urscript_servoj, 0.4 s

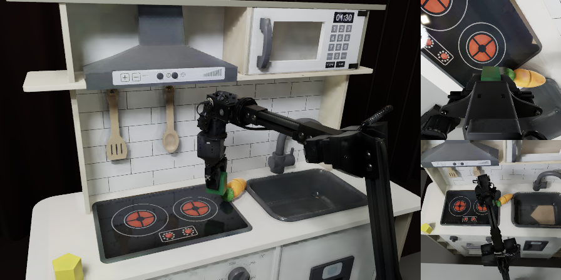R joints 13 19 -18 -1 89 -35, 366 77 70, 0 -2 -100, 73 -68 2, 26. Camera -191 349 401, 84 -39 -37, -41 -91 3
servoj([0.2203, 0.3336, -0.3085, -0.0235, 1.5519, -0.6038])
rq_move(127)

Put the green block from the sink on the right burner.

servoj([0.2867, 0.3875, -0.3191, -0.0151, 1.5186, -0.6884])
rq_move(255)
